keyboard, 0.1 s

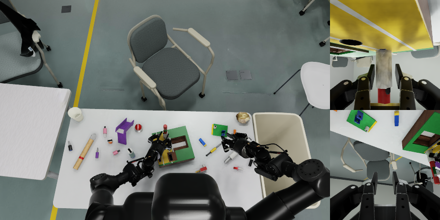R 301 1111 348, -35 72 60, -86 1 -51, 30. L -7 1279 412, 31 50 81, -93 -1 37, 39. Camera 1372, 0 91 41, 100 0 0

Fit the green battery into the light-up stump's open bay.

R> x1 L> d1 x39
